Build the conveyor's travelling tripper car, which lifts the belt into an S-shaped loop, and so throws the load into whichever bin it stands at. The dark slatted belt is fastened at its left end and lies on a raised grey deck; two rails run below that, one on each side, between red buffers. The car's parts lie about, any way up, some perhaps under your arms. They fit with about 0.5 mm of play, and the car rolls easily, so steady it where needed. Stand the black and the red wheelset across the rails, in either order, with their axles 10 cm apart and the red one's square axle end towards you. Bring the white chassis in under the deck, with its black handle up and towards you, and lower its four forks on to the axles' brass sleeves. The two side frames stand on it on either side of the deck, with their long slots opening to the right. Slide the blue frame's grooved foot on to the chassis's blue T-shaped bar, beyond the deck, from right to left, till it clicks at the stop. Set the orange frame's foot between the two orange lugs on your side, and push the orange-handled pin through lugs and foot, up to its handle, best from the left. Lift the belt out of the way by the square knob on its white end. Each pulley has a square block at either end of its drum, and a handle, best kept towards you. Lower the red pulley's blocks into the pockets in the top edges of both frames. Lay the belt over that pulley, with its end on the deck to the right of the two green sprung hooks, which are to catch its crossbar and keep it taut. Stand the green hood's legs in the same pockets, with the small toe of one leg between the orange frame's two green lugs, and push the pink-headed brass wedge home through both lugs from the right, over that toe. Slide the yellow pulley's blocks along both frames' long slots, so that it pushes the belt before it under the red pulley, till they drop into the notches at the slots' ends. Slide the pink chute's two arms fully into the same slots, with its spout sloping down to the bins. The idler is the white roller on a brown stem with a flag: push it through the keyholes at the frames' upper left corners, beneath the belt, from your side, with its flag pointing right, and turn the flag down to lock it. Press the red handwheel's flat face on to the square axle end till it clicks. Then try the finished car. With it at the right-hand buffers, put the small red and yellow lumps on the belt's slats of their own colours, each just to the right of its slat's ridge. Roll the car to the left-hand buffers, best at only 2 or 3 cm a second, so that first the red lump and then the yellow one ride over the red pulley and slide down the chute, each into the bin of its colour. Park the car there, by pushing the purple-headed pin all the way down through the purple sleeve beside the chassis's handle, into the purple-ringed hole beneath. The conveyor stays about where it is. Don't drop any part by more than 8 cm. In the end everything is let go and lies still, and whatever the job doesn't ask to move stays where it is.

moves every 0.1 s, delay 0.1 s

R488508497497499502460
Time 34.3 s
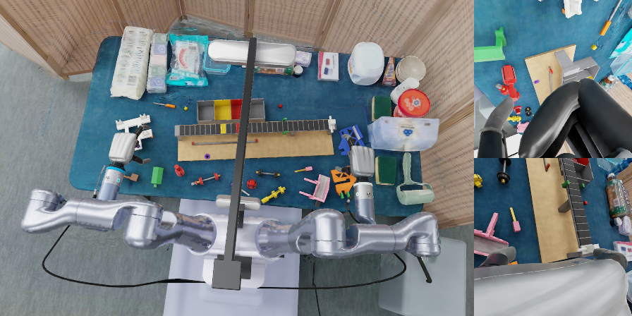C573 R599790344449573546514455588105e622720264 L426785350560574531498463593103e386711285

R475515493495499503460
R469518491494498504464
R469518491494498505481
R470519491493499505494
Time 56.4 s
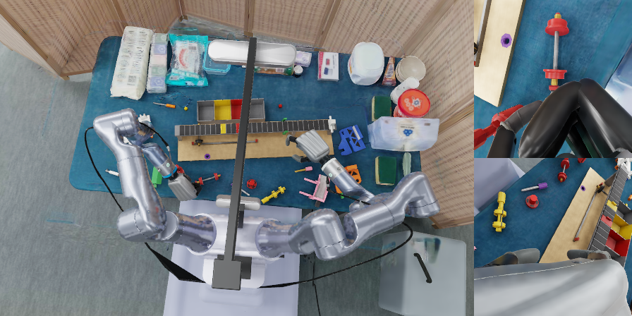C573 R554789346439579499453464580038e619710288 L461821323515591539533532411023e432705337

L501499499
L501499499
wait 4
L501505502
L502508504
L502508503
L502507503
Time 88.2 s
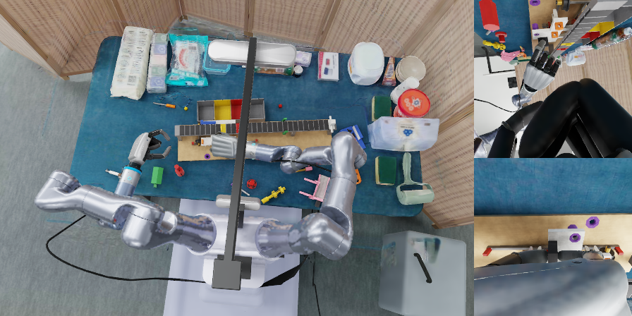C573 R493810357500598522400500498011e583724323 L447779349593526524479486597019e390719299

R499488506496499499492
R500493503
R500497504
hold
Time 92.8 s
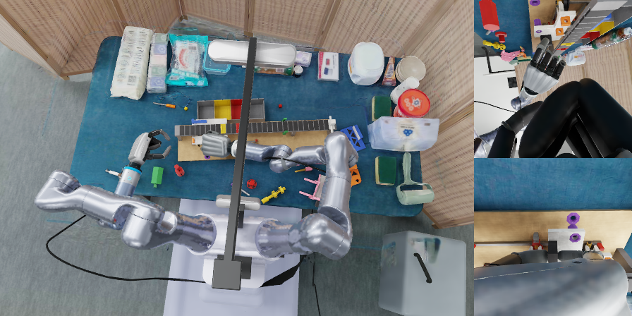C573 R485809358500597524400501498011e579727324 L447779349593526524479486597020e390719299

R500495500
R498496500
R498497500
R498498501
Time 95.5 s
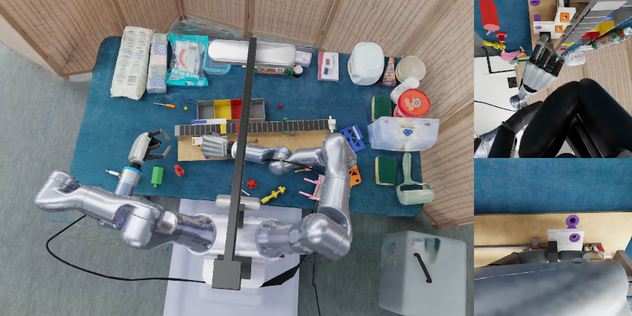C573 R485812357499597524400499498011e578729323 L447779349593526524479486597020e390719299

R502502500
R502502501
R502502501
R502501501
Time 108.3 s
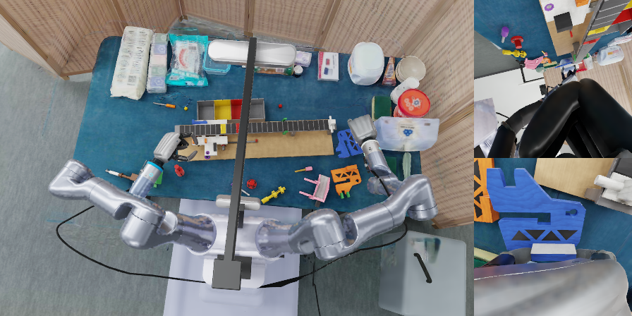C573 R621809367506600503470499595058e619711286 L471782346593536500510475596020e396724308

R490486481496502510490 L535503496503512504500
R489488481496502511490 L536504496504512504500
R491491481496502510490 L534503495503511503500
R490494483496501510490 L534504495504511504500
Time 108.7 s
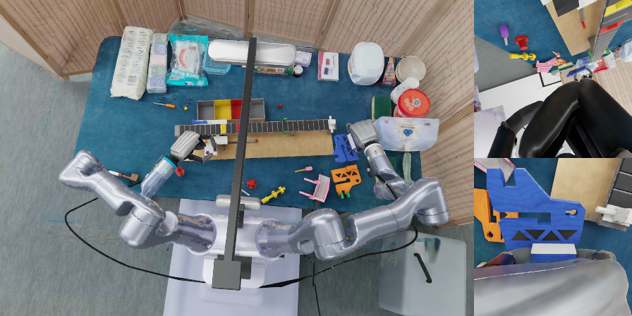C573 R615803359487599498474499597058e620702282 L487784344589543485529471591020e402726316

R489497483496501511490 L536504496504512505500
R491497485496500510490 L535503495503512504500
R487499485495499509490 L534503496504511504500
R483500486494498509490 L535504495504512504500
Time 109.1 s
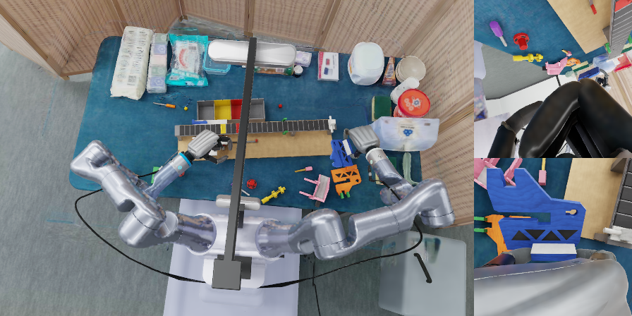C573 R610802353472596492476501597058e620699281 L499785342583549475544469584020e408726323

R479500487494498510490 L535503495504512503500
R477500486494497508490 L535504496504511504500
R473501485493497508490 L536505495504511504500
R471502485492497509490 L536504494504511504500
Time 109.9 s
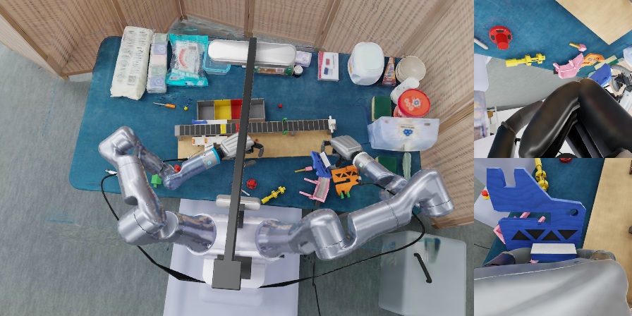C573 R588803341450581470467513593058e618695287 L523790338570559461566467568021e425727333

R467503487492496506490 L503502499
R466503488492495507490
R467503490493494506490
R465502491492495506490
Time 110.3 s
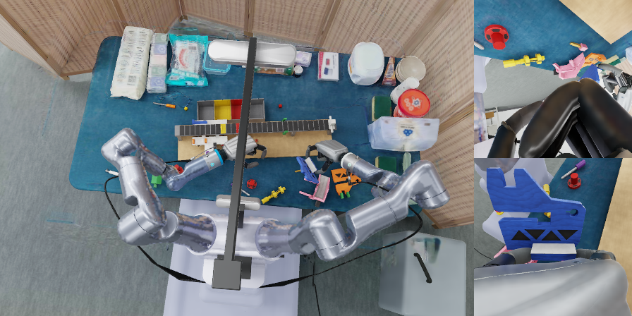C573 R574804337444572459459520589058e615695292 L525791337570559460566467567021e426729332

R465502492492495505490
R465501495493494503490
R465501498493494502490
R467500501493494502490
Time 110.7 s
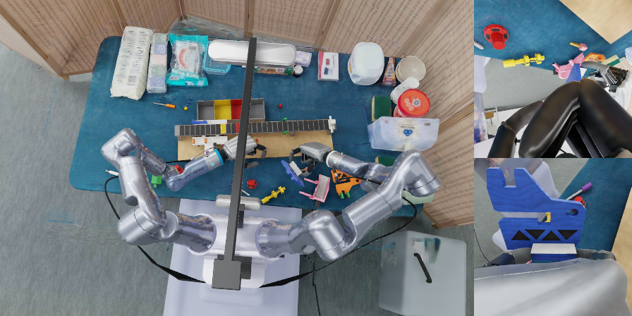C573 R560805334444563447452526583058e612696299 L525791337570559460566467568021e426729332

R480500500496496501490
R485500501498496500490
R484501502496497501490
R483499502497497501490
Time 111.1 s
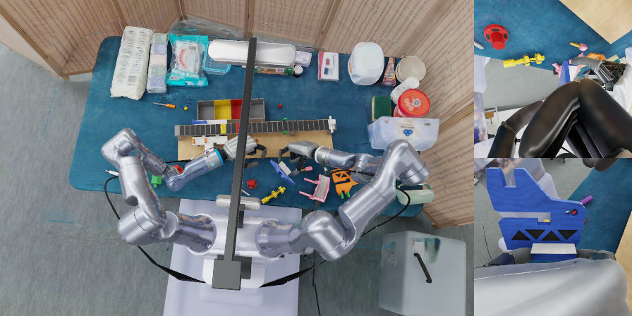C573 R550805335445558440447531579058e607696306 L525791337570559460566467568021e426729332

R488500501498497500490
R490500501
R492500501499498500490
R493500501
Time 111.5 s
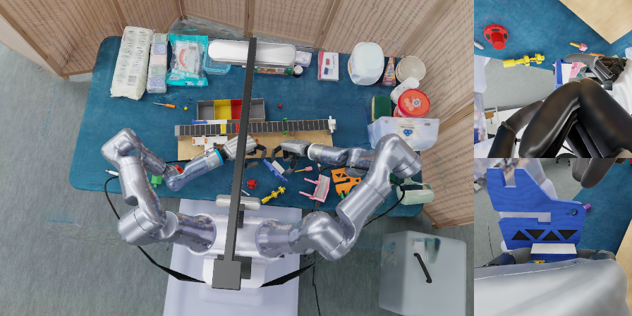C573 R545805335447556436444533576058e603696310 L525791337570559460566467568021e426729332

R493500501499499500490
R493500501498499500490
R493499501
R496500501
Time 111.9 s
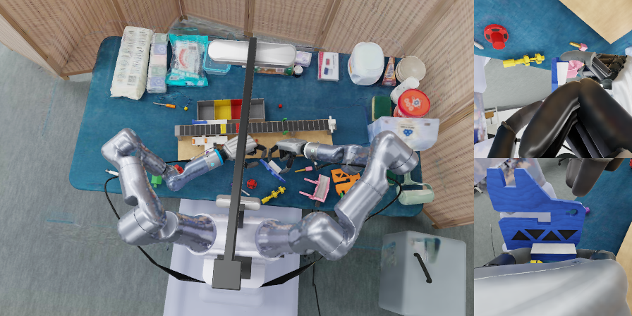C573 R542805336448555435443534574058e601696312 L525791337570559460566467568021e426729332

hold
hold
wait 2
L504503498
L507506496
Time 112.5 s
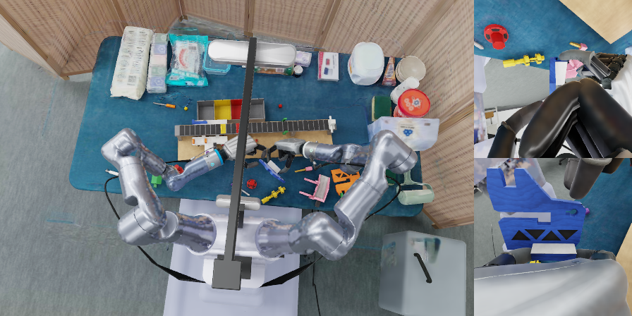C573 R542805336448555434442534574058e600696313 L525791337570559460566467568021e426730332

L506505496499501500500
L505504497
L505504498
L506504496
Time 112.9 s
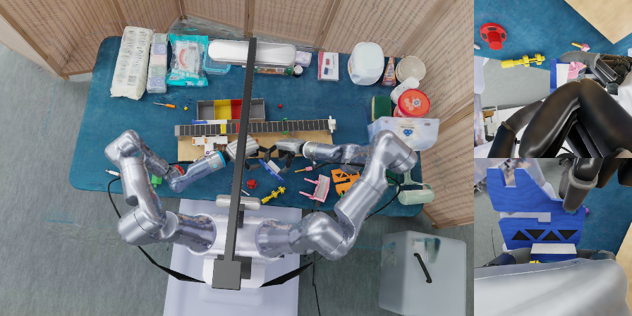C573 R542805336448555434442534574058e600696313 L527793336570559459566468568021e427732332

L506504497500501499500
L505503497500501499488
L504503498501501500488
L502501499501500500485
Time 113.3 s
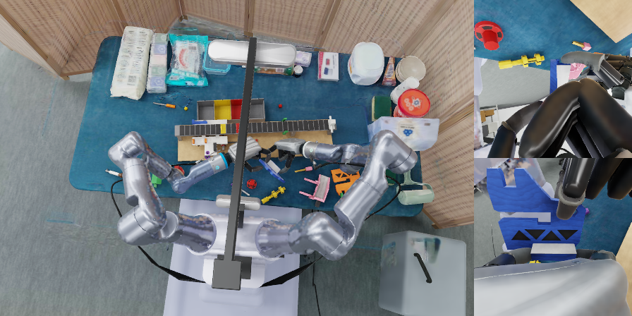C573 R542805336448555434442534574058e600696313 L529795335570558459566468568016e429734332

L501500500500500500490
hold
hold
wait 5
R501500499499499500514
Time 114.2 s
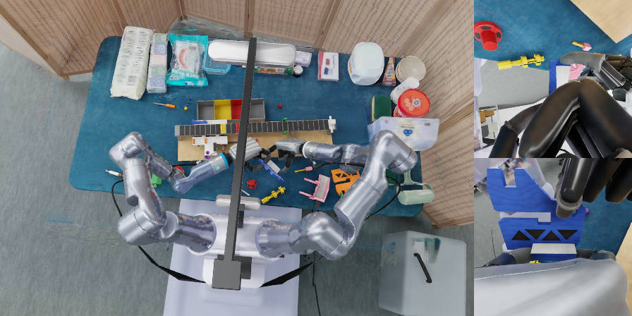C573 R541805336448555434442534574058e600696313 L530795335570558459566468568008e429735332

R501500499499499500510
R500501500500500500509
hold
hold
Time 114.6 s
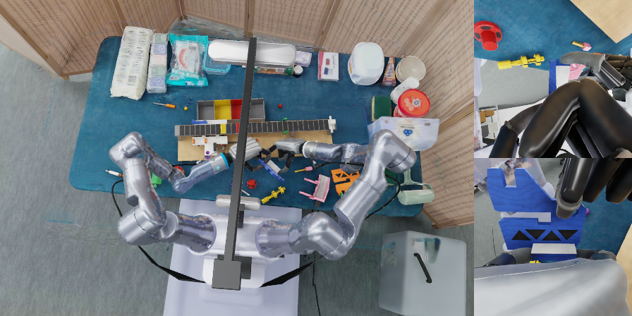C573 R541805336448555434442534574058e600696313 L530795335570558459566468567007e429735332

hold
R501500500500500500514
R501500500500500500514
R507493507501500500509
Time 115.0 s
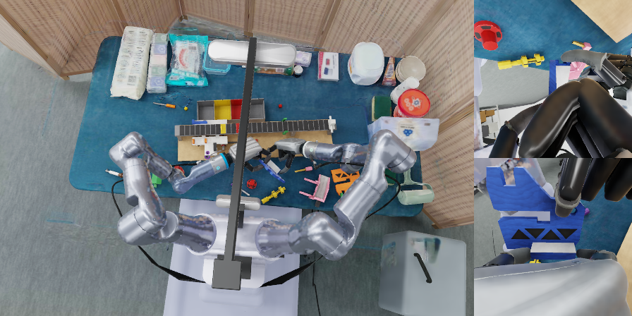C573 R542805336448554434442535574065e600696313 L530795335570558459567468567007e429735332

R513486515
R521486514505503499500 L490495510499495503497
R524489506509505498500 L480490520498490507497
R523491502507507498500 L479487522497489507497
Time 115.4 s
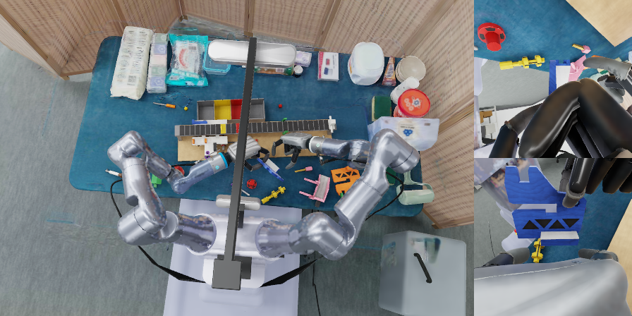C573 R549800340447560440445531578068e602692309 L526794339570562463563472572007e427731332

R522491503507508498500 L480486521496489506497
R523492501510509498500 L479486522497489506497
R522493500508509499500 L481486521498490506497
R521492500508510499500 L480488521498489506497
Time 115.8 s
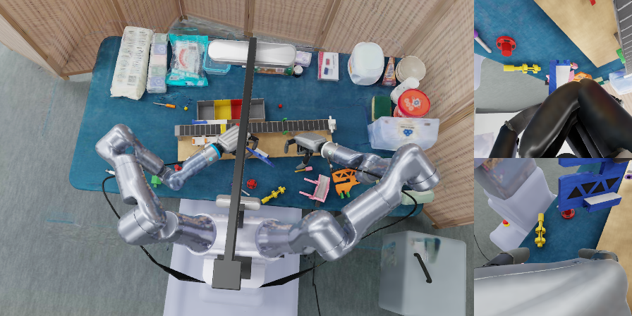C573 R558798340444567451454523585068e610690299 L518790346569566470555480581007e423722333

R523491501511509498500 L478489524497488507497
R519492500508510500500 L481490522498490506497
R520492502509509499500 L481491521499490505497
R523491501510509499500 L478495523498488506497
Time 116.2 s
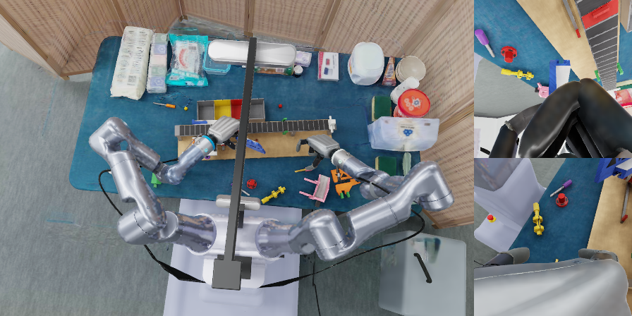C573 R567796340442575468465513593068e616690289 L509786355566572478543488590007e422713334

R521493501508509499500 L480496522498489506497
R521493501509508498500 L482497522499489506497
R522491501511509498500 L479500524499488507497
R520493500509508499500 L481500521499489505497
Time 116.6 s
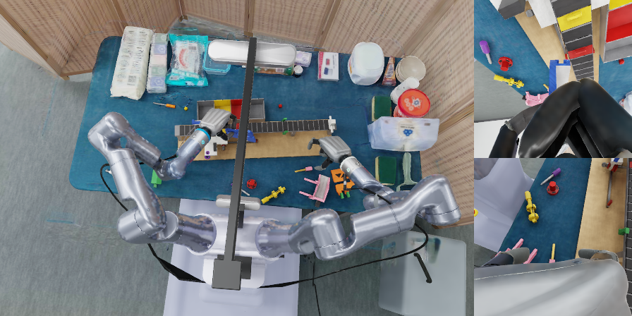C573 R578793340443581487477499597068e619692280 L499786365561578488525495597007e425707335

R520493500509508499500 L481502522499489505497
R522493501510508497500 L480505523499489506497
R520494500509508498500 L482504522500490506497
R510495500505505500500 L490501513500494503497
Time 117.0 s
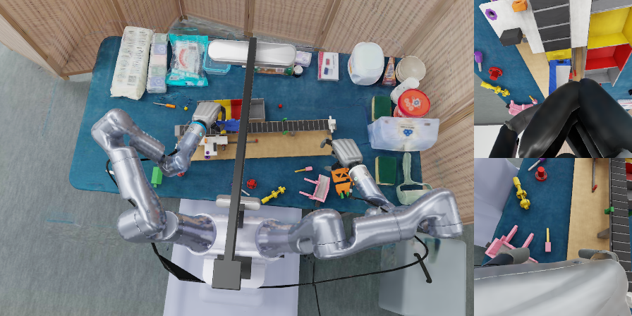C573 R585791340444583502487489599068e621695274 L492788373557582495512498599007e427704336

R509496501505504500500 L492501511500495502497
R510496501505504499500 L491502511500495503497
R510497501505503499500 L491502511500495503497
R508496501504503499500 L494502509500496502497
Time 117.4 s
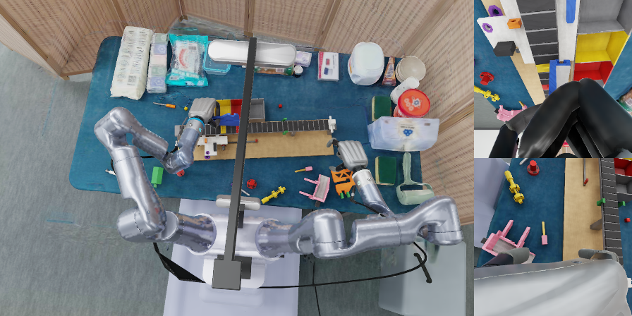C573 R590789340445583511493482598068e622697270 L487789378553585499503499600007e429703336

R507497501503502499500 L495501508500496501497
R505497501503502500500 L496501506500497501497
R505497501503502500500 L496501506500498501497
R505497501503502499500 L496501506499498502497
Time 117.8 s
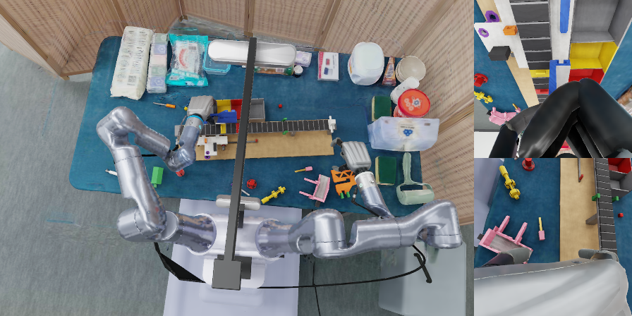C573 R592789340446583516496479598068e622699269 L485790380552586501499499600007e430703337

R505497501503502499500 L496501505499497502497
R504498501 L498500505
R502499500 L499500503
R501499501
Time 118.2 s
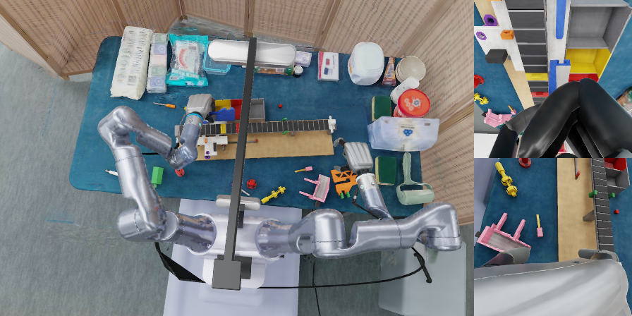C573 R594788340447583518497477597068e622700268 L484790382550587502496500600007e431702337

R500499501
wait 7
L500508499
L500515498
L498515498
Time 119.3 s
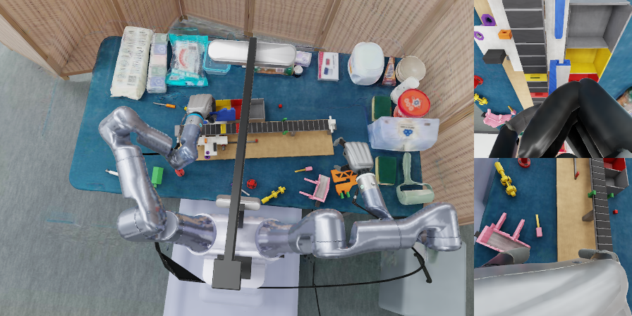C573 R594788340447583519497476597068e622700267 L485792382550586502496500600007e431704337

L497512499
L498510500
L499510499
L499508500
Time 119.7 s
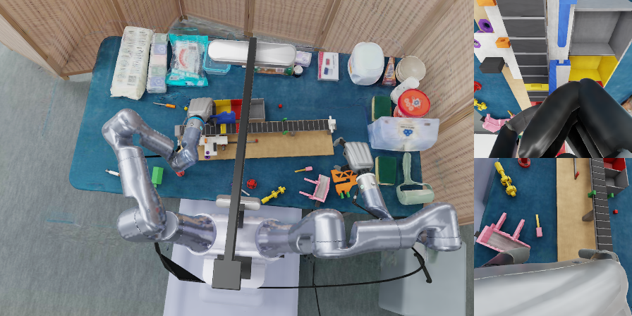C573 R594788340447583519497476597068e622700267 L484797381550586502496500600007e432708338

L498505500
L498505500
L498506500
L499507500
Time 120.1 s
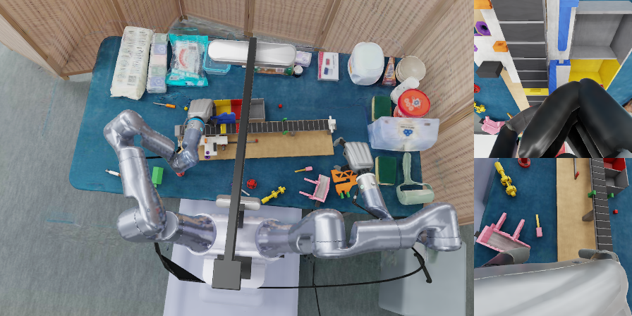C573 R594788340447583519497476597068e622700267 L484799381550586502496500600007e432710338

L498504500
L499502500
hold
hold
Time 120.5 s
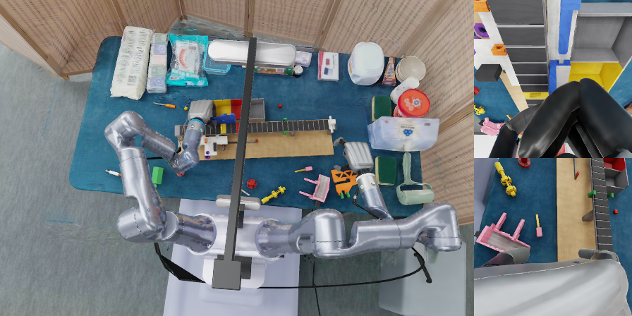C573 R594788340447583519497476597068e622700267 L484800381550587502496500600007e432712338

hold
hold
hold
L499501500500501500497
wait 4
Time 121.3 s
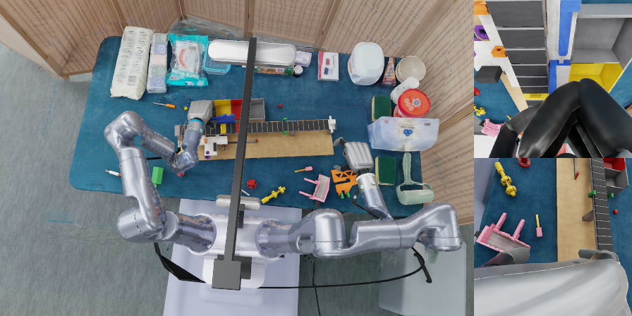C573 R594788340447583519497476597068e622700267 L484801381550586501497500600007e432712338

L500501500
L500502500
L500502500
L501502499
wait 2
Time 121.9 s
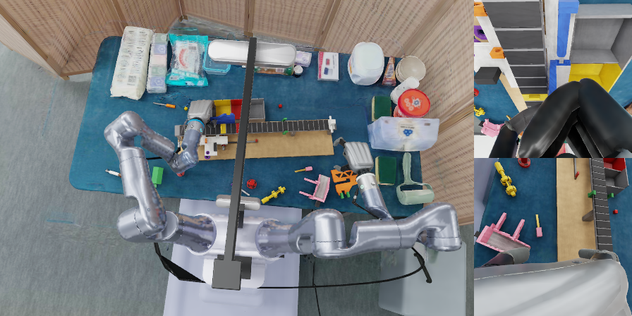C573 R594788340447583519497476597068e622700267 L484801381550586502497500600007e432712338

hold
hold
hold
hold
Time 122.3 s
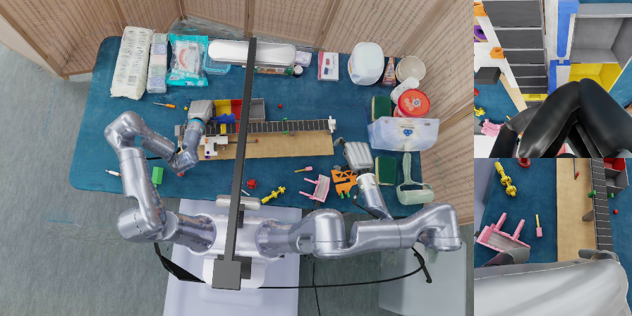C573 R594788340447583519497476597068e622700267 L484801381550586502497500600007e432712338

hold
L497500499
L494498499
L492499499
L493499500
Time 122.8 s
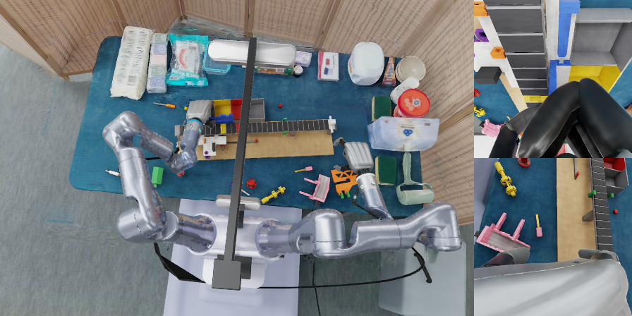C573 R594788340447583519497476597068e622700267 L482801381550587502497500600007e431712337

L495499501
L494499501
L493499500
L494499501
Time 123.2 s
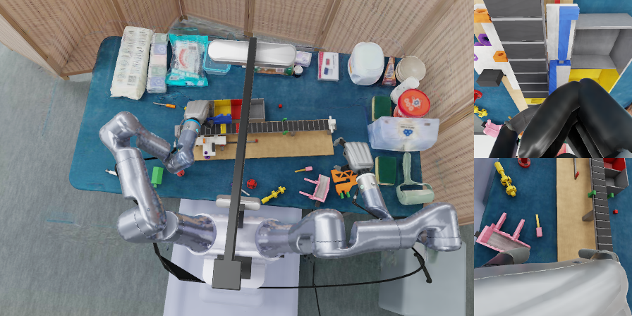C573 R594788340447583519497476597068e622700267 L480801381550586501497500600007e429711337

L497499501
L498499501
L499499501
hold
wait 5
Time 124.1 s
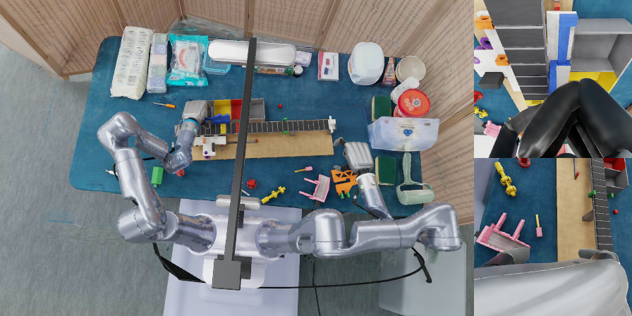C573 R594788340447583519497476597068e622700267 L479801381550586501497500600007e428711336

L497499500
L494499500500501499497
L494499500
L497499500
hold
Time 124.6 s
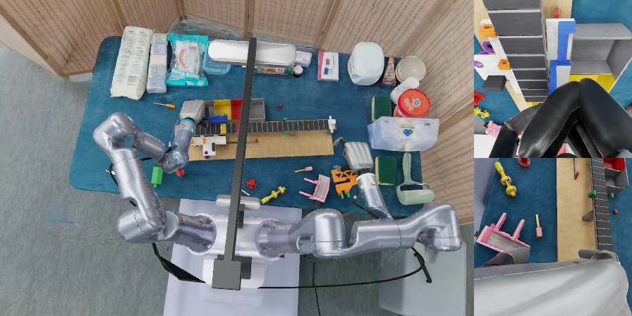C573 R594788340447583519497476597068e622700267 L477801381551586501497501600007e426710336

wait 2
L497500500
L494500500
L492500500
L493500500
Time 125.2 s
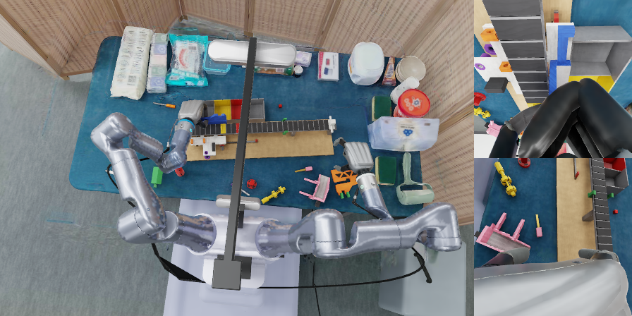C573 R594788340447583519497476597069e622700267 L476800381551586501498500600007e425709335

L493500500
L492500500
L494500500
L496500500
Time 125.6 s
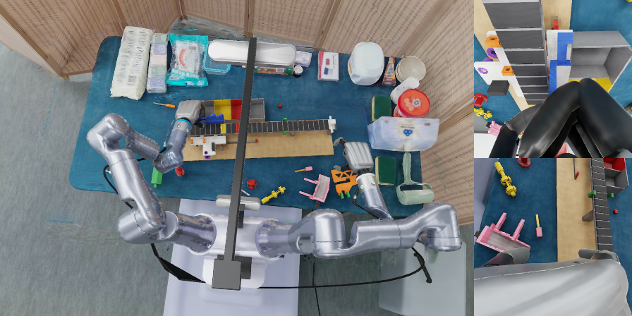C573 R594788340447583519497476597069e622700267 L474800381551586501498500600007e423709334

L496501500
L496501500
L497501500
L497501500
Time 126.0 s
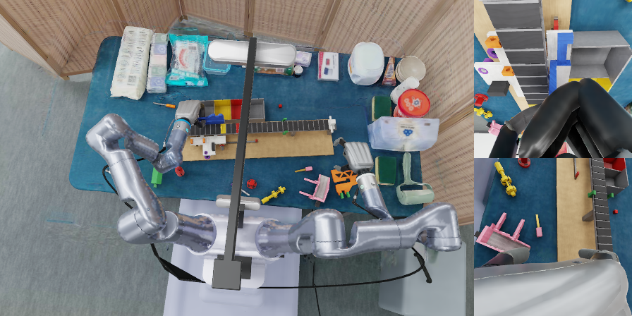C573 R594788340447583519497476597069e622700267 L473800381552586501498500600007e422709334

L497501500
L497501500
L498501500
hold
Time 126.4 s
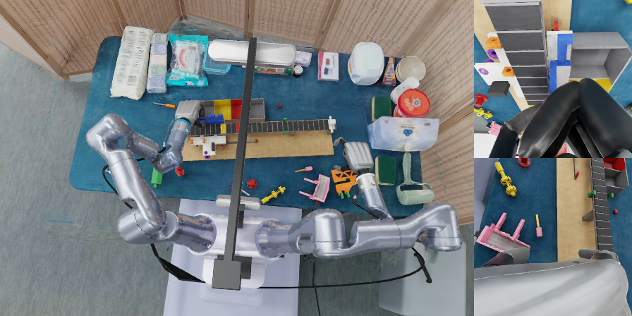C573 R594788340447583519497476597069e622700267 L473800381551586501498500600007e422709334

hold
hold
L502499501
L502499501
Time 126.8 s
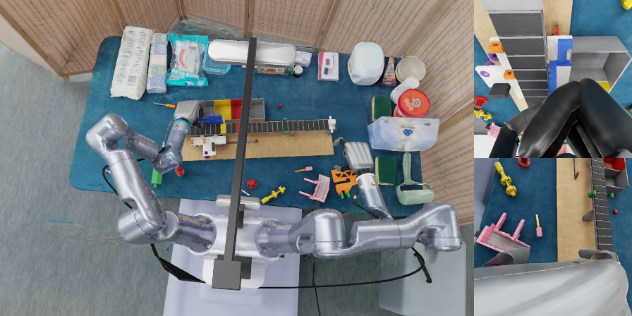C573 R594788340447583519497476597069e622700267 L472801381550586501497501600007e423709334

L505499501501499498497
L508499501501497498497
L508499501501498498497
L506499500
L503499500
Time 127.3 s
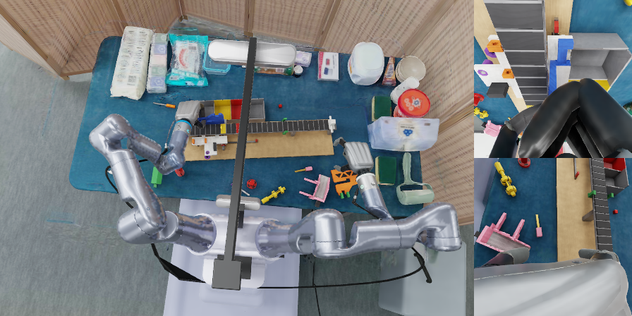C573 R594788340447583519497476597069e622700267 L474801381552585503495500600007e424710335

L502499500
L502499500
L502499500
L502499500
hold
